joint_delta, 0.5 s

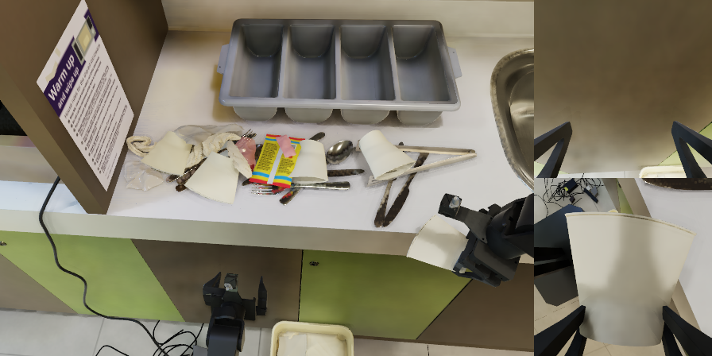R joints -138 58 110 -119 -122 4 81, 312 -195 967, 13 25 -96, 89 -45 0, 61. L joints -14 -6 2 124 7 0 -41, 368 219 643, 93 -4 -36, -4 -100 0, 99. Camera -15 80 1650, 56 8 -83, 9 -100 -4

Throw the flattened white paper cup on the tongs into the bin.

R663507596325723414301494
